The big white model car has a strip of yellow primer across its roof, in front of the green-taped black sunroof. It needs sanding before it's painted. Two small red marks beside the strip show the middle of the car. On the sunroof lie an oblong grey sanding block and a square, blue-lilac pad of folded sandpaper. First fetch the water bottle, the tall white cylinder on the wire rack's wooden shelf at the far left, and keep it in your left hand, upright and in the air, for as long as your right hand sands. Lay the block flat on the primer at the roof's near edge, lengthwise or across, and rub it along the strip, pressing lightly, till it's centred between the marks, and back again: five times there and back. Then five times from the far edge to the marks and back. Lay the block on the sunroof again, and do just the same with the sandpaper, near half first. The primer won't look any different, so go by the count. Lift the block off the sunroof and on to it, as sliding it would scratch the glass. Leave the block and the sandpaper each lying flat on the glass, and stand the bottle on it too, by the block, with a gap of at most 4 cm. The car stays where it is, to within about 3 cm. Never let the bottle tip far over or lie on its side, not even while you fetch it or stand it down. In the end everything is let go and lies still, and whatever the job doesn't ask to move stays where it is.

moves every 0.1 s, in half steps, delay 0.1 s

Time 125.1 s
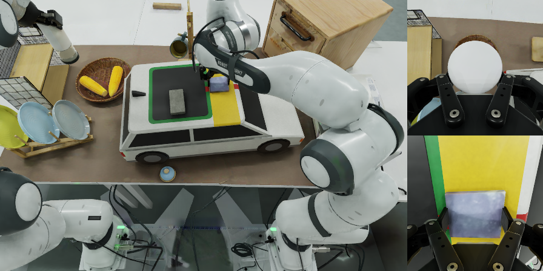C562 R509685403501600499600499508071e571614304 L371633427498582557600500504062e392612275

R514506521
R508506542
R504504574
R501502600
R495500609
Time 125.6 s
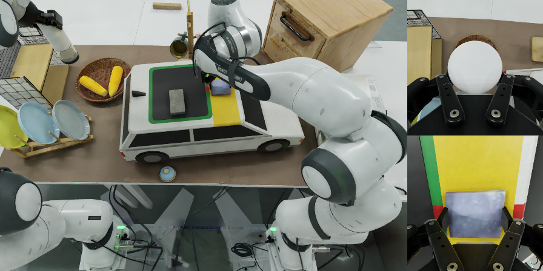C562 R511685408502600501600498509071e571614305 L371633427498582557600500504062e392612275

R490500616
R485500611
R482502602
R482502580
R484502572
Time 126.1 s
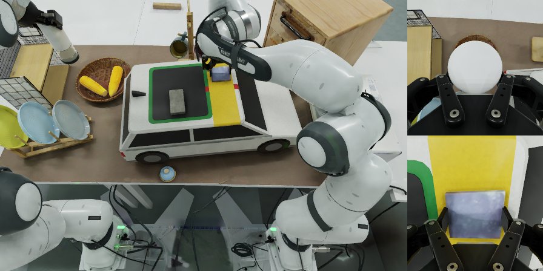C562 R510685422501600501599499510071e572619318 L371633427498582557600500504062e392612275

R486500562
R487500557
R490500551
R491498545
R492498541
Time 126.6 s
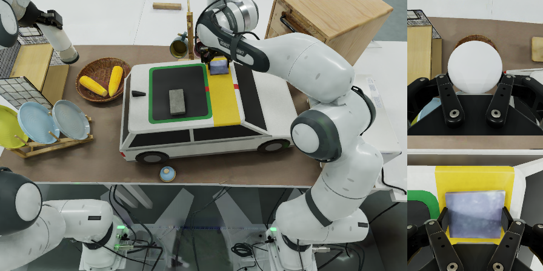C562 R509685430500600501599500510071e571624327 L371633427498582557600500504062e392612275

R495502538
R495502538
R495502534
R497502528
R498502522
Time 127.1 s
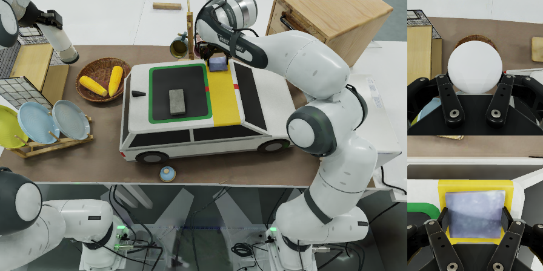C562 R508685433500600500599500510071e570627331 L371633427498582557600500504062e392612275

R499500518
R499500516
R500500500
R500500500
hold
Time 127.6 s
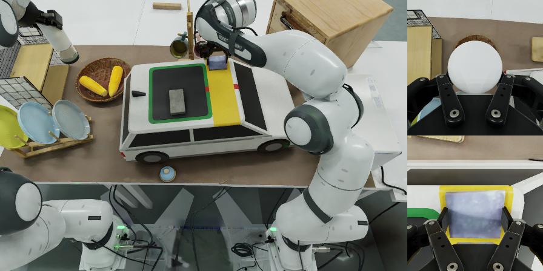C562 R508686435500600500600500510071e569628333 L371633427498582557600500504062e392612275

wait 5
R500494498
R500488498
R497474495
R494462491
R474456477
R456456465
R438466451
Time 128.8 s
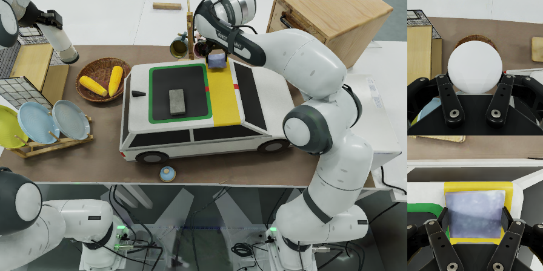C562 R506681433500600500600500509071e568628332 L371633427498582557600500504062e392612275

R428474441
R430480440
R431484436
R433486436
R439490437
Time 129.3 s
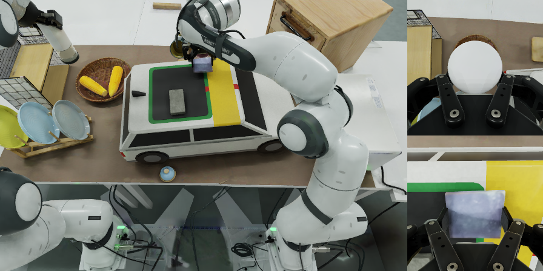C562 R489679423499600500600501509071e563628330 L371633427498582557600500504062e392612275

R462492452
R472498458
R479504461
R479506461
R486504467
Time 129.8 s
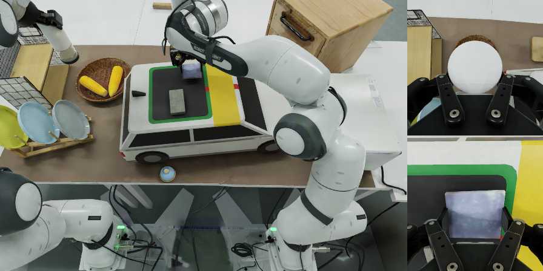C562 R482680418500600499600500509071e561628329 L371633427498582557600500504062e392612275

R491508474
R496512481
R499516485
R498512487
R500512490
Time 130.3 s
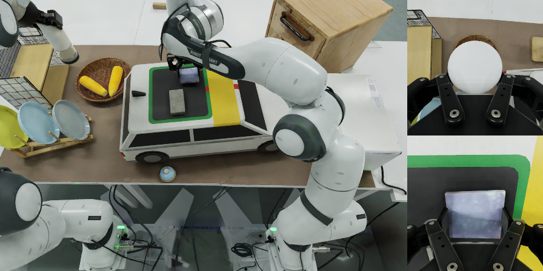C562 R480683415501600498600499509071e560628329 L371633427498582557600500504062e392612275

R502512490
R502510490
R504508491
R505504493
R505504493
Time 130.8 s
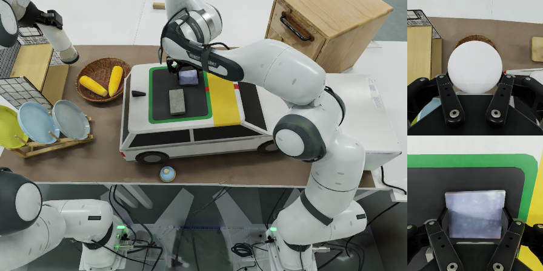C562 R480685415501600498600499509071e560628329 L371633427498582557600500504062e392612275

R505502493
R505502493
R505502493
R505502493
R506504491
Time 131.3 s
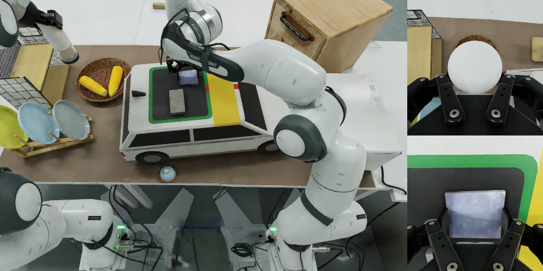C562 R480685415500600500600500509071e561627328 L371633427498582557600500504062e392612275

R506504489
R504502489
R502504490
R500504492
R497504495
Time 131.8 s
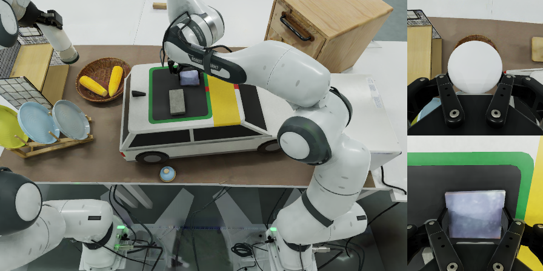C562 R481685414500600501600500509071e562625326 L371633427498582557600500504062e392612275

R496502497
R496502497
R496502497
R496502497
R496502497
R496502497
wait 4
R498498498498498500517
R500496498498498500517
R500496498498498500517 L513500496500504500490
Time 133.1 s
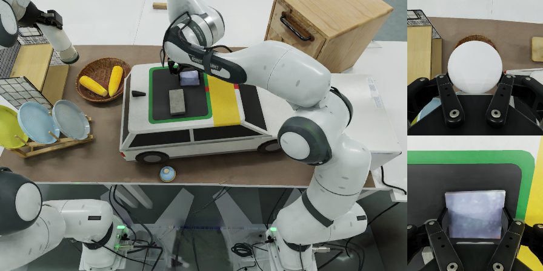C562 R481685414500600501600500509073e562625326 L371633427498582557600500504062e392612275

R502496498500498500514 L527500495
R503486505 L557500491500508500490
R506478509 L583500483500512498490
R506474509 L577498480500510498490
R510464510 L582498475500510498490
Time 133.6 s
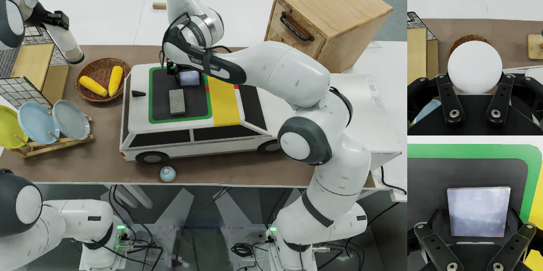C562 R480686413500600499599501510087e562625326 L380634427500582557600502497062e392612274

R512452511 L587498472501510496490
R514442511 L595500472501510496490
R512448511 L578500474501506496490
R523444509 L578502474501506496490
R536444505 L582502475499506496490
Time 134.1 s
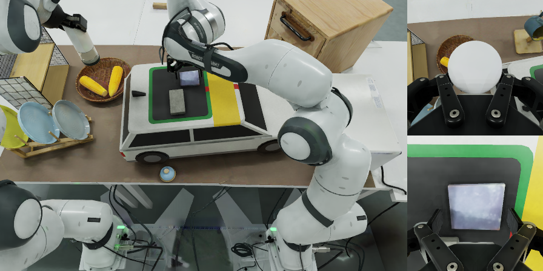C562 R481681413499600499599501510087e562625325 L394633424504582557599502490062e393613271

R546438505 L593502473499508496490
R544444506 L576500478499506496490
R556446503 L578500476499506496490
R569448499 L580500475499506496490
R584448496 L591500471499508496490
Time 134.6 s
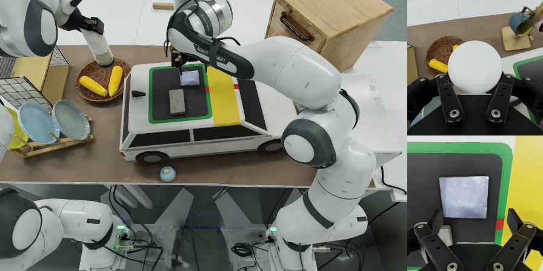C562 R488673412498600499599502511087e565622322 L410634422509582556598502481062e393613269

R576458496 L574500474499506496490
R581460491 L576500474499506496490
R588462489 L580502475499506496490
R598460487503502494500 L591502473499506496490
R583464490505502495500 L574502478499504496490
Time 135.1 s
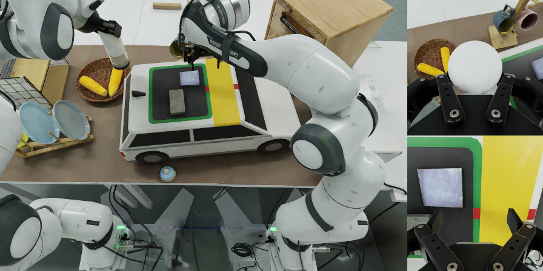C562 R501668411498600498599502510087e569618315 L426634418513582555597502474062e394614268

R588462489505502495500 L576500478499504496490
R590462487505502497500 L578498478499506496490
R598458487 L590498477499508496490
R583462490 L573498482499506496490
R586460488505500495500 L576496484499506494490
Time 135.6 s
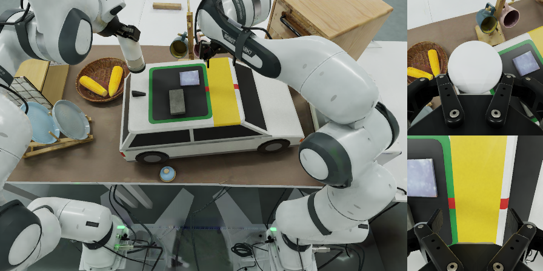C562 R513664409498600498599502510087e571615308 L439635415516583554595502468062e394614268

R591460485505500495500 L580496487499506494490
R599456485 L590498487499506496490
R580464487 L573496494
R576464486 L565504498499502496490
R568466487 L555510502501502496490
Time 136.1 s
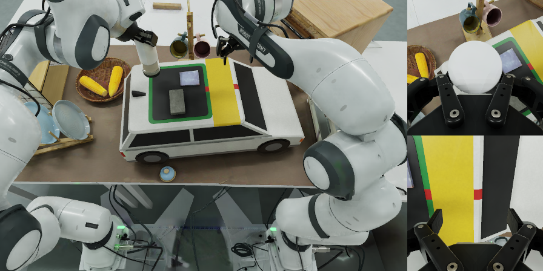C562 R526659407499600499599502510087e573613301 L451636411520583553593502462062e395613268

R567468489 L550514504
R559470491 L542514502499500496490
R551472491 L533520500
R540476494 L522522500
R534478494 L516522501
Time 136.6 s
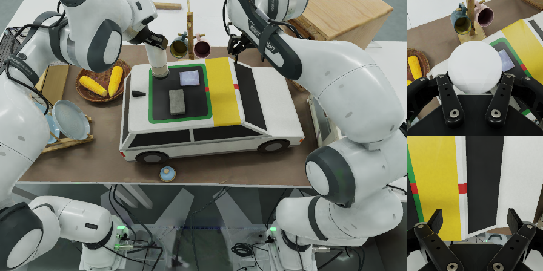C562 R534656406499600499600501510087e573612297 L457639411521583552591502459062e395613270

R531480496 L515522499501498494490
R529480496 L515520499
R525482497 L513520498
R521482498 L509518496
R519482498 L507516495
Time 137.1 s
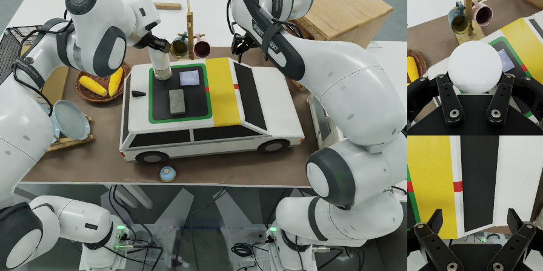C562 R536655405499600499599501510087e573612296 L459643412522582552591502459062e395613270

R517482497 L507510495
R515484499 L505504495
R510488500 L505500493
R506494501 L505498493
L505498493
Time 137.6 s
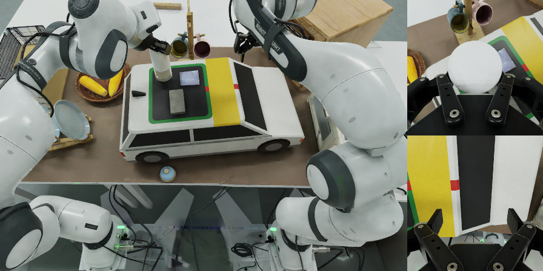C562 R538653405500600500600500510087e573611294 L459644412522582552591501459062e395613270

L505498493
R502502502 L505498495
L503500494
hold
hold
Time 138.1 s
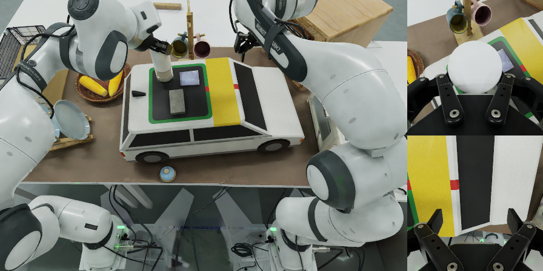C562 R538653405500600500600500510087e573611294 L460644411523582552592500460062e395613269

hold
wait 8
L500504502
L500508502
L500514502
L500518502
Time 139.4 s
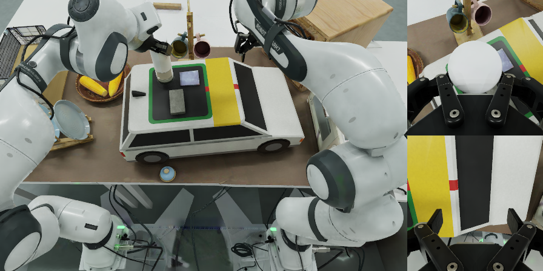C562 R539653405500600500600500510087e573611295 L460645411523582553592500460062e395613269

L500518500
L500518500
L500518500
L500518500
L500518498
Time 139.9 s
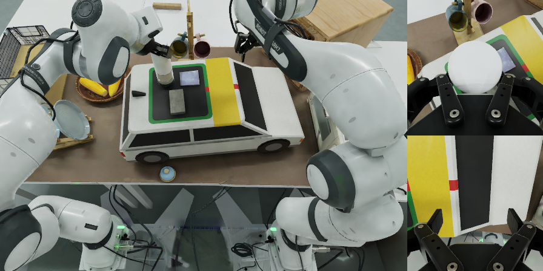C562 R539653405500600500600500510087e573611295 L460648411523582553592500461062e395613269

L500518498
L500518498
L498518498
L498518498
L499520496
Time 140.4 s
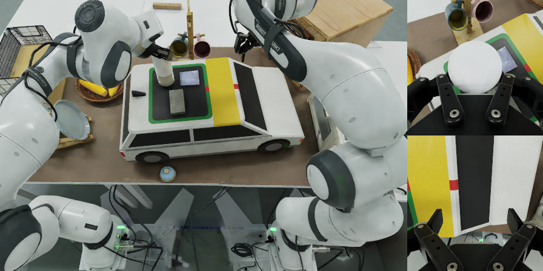C562 R538653405500600500600500510087e573611295 L460650412523582553592500461062e395613269

L499524496
L499528494
L499528494
L499528494
L499528494
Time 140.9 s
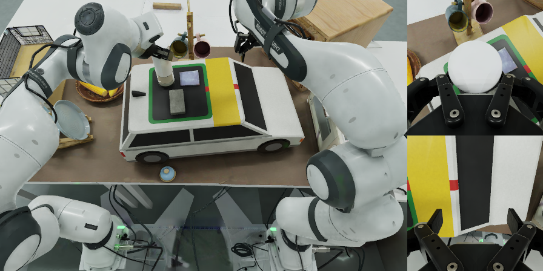C562 R538653405500600500600500510087e573611295 L460650412523581554592500461062e395614268

L499528494495500503490
L500500500500500500490
hold
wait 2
L500500500500500500526
L500500500500500500526
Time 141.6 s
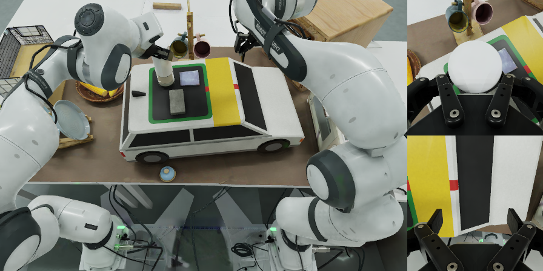C562 R538653405500600500600500510087e573611295 L460650412523581555592500461062e395614268

L500500500500500500526
L500500500500500500520
L500496500500500500508
L500496500
L500496500
